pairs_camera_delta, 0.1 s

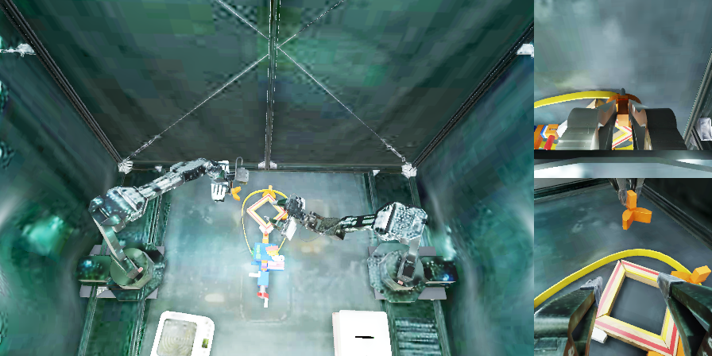R 18 125 1214, -86 -22 46, 42 -81 41, 49. L -139 48 1249, 34 44 83, 7 -89 44, 11. Camera 1231, 2 -44 -90

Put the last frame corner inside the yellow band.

R: position x=+6 y=+12 z=+1 rotation rx=-0.3 ry=+0.3 rz=-0.8 grip=+1 | L: position x=+20 y=+14 z=-16 rotation rx=+0.9 ry=+1.7 rz=+1.4 grip=-11
